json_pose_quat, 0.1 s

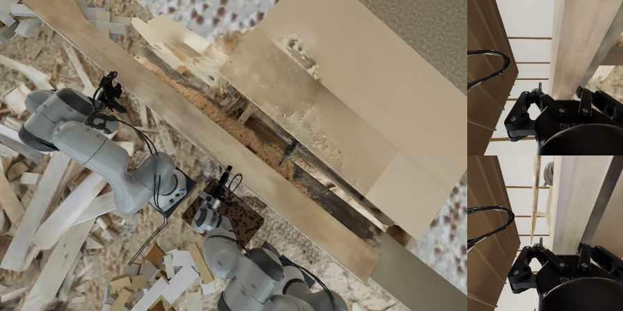R 251 195 47, 98 18 -3, -3 -1 -100, 76. L 250 992 47, 94 33 -3, -3 -1 -100, 76. Camera 196 127 1094, 11 9 -99, 63 -78 0
{"right": {"position": [0.251, 0.195, 0.047], "rotation": [0.535, -0.553, 0.457, -0.446], "gripper": 0.076}, "left": {"position": [0.250, 0.992, 0.047], "rotation": [0.568, -0.587, 0.413, -0.403], "gripper": 0.076}}

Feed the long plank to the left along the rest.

{"right": {"position": [0.253, 0.206, 0.060], "rotation": [0.549, -0.551, 0.445, -0.444], "gripper": 0.075}, "left": {"position": [0.249, 1.007, 0.061], "rotation": [0.577, -0.581, 0.405, -0.406], "gripper": 0.075}}
